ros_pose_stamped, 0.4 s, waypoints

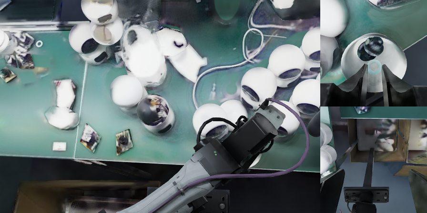R 279 -391 311, 49 -1 -87, -2 -100 0, 87. L 130 203 74, 34 -28 -90, -62 -78 0, 19. Camera -2 215 1060, 23 19 -95, 4 -98 -18
right_pose: {position: {x: 0.2789, y: -0.3908, z: 0.3109}, orientation: {x: 0.968, y: -0.010, z: 0.251, w: 0.001}}
right_gripper: {position: 0.0869}
left_pose: {position: {x: 0.1299, y: 0.2031, z: 0.0740}, orientation: {x: 0.919, y: -0.322, z: 0.214, w: 0.075}}
left_gripper: {position: 0.0189}

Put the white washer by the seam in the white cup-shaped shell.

right_pose: {position: {x: 0.2787, y: -0.3908, z: 0.3109}, orientation: {x: 0.968, y: -0.010, z: 0.251, w: 0.000}}
right_gripper: {position: 0.0870}
left_pose: {position: {x: 0.1259, y: 0.2084, z: 0.0627}, orientation: {x: 0.921, y: -0.323, z: 0.204, w: 0.071}}
left_gripper: {position: 0.0000}
